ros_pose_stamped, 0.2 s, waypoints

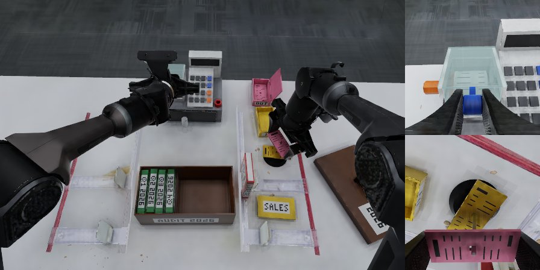R 384 -241 74, -3 17 -98, -92 -39 -4, 73. L 520 47 157, 81 -2 -58, -3 -100 0, 16. Camera 13 -38 692, 54 0 -84, 0 -100 0
right_pose: {position: {x: 0.3839, y: -0.2409, z: 0.0741}, orientation: {x: -0.830, y: 0.550, z: 0.061, w: 0.063}}
right_gripper: {position: 0.0731}
left_pose: {position: {x: 0.5198, y: 0.0466, z: 0.1566}, orientation: {x: 0.889, y: -0.015, z: 0.459, w: 0.005}}
left_gripper: {position: 0.0161}

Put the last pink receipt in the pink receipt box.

right_pose: {position: {x: 0.3844, y: -0.2419, z: 0.1081}, orientation: {x: -0.829, y: 0.553, z: 0.049, w: 0.071}}
right_gripper: {position: 0.0625}
left_pose: {position: {x: 0.5444, y: 0.0465, z: 0.1941}, orientation: {x: 0.872, y: -0.014, z: 0.489, w: 0.010}}
left_gripper: {position: 0.0119}
